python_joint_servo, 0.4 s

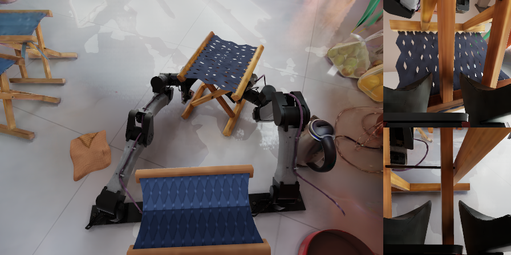R joints -3 136 67 82 -57 7, 530 -193 100, 58 81 12, 80 -59 7, 51. L joints -21 173 150 78 78 113, 503 -53 246, -24 -96 17, 94 -27 -21, 51. Camera -141 16 850, 52 -2 -85, -6 -100 -2
right.servo_j([-0.048, 2.381, 1.177, 1.428, -0.987, 0.115])
right.gripper.move(0.051)
left.servo_j([-0.366, 3.014, 2.625, 1.357, 1.364, 1.972])
left.gripper.move(0.051)

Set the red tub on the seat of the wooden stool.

right.servo_j([-0.066, 2.361, 1.148, 1.441, -1.004, 0.121])
right.gripper.move(0.052)
left.servo_j([-0.355, 2.908, 2.399, 1.411, 1.369, 1.985])
left.gripper.move(0.052)
